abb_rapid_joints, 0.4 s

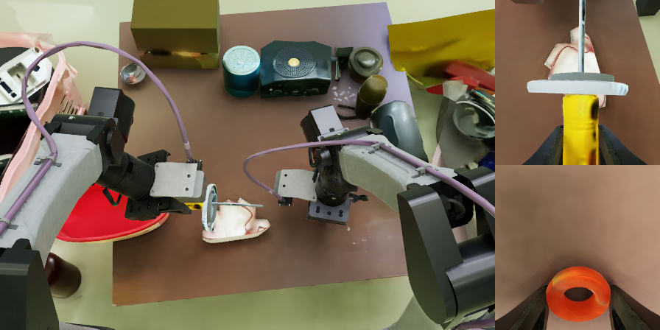R joints 18 103 55 -42 1 -61, 271 -141 13, 0 -1 -100, 98 -18 0, 41. L joints -6 88 58 -59 37 89, 245 105 119, -6 -59 -80, -100 8 1, 22. Camera -12 6 852, 40 0 -92, 0 -100 1
T_ROB_R: MoveAbsJ [18.2,102.8,54.9,-42.4,0.5,-61.2], vmax, fine, tool0;
T_ROB_R: g_MoveTo 41.2;
T_ROB_L: MoveAbsJ [-5.8,88.5,57.9,-59.1,36.7,89.0], vmax, fine, tool0;
T_ROB_L: g_MoveTo 22.2;

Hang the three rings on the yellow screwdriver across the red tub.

T_ROB_R: MoveAbsJ [16.1,94.7,56.1,-49.0,-7.2,-64.3], vmax, fine, tool0;
T_ROB_R: g_MoveTo 0.0;
T_ROB_L: g_MoveTo 0.0;
